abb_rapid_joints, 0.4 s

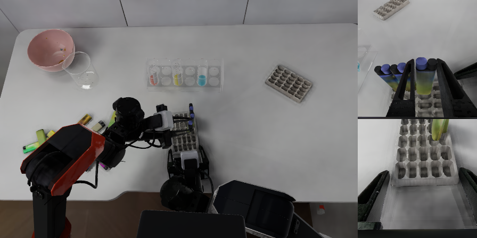R joints 69 127 -42 -51 -55 32, 277 10 15, 92 14 -36, 14 -99 -1, 77. L joints -30 121 -43 -61 -45 26, 325 2 90, 20 -95 -23, -97 -16 -20, 22. Camera 8 -15 868, 40 5 -92, 3 -100 -4
T_ROB_R: MoveAbsJ [69.2,127.3,-42.4,-50.8,-55.1,32.2], vmax, fine, tool0;
T_ROB_R: g_MoveTo 77.5;
T_ROB_L: MoveAbsJ [-30.2,120.8,-42.7,-60.8,-45.3,25.8], vmax, fine, tool0;
T_ROB_L: g_MoveTo 21.8;

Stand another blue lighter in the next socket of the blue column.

T_ROB_R: MoveAbsJ [69.1,127.1,-42.4,-49.6,-54.8,32.1], vmax, fine, tool0;
T_ROB_R: g_MoveTo 66.0;
T_ROB_L: MoveAbsJ [-30.9,122.2,-47.1,-54.6,-45.3,27.1], vmax, fine, tool0;
T_ROB_L: g_MoveTo 0.0;
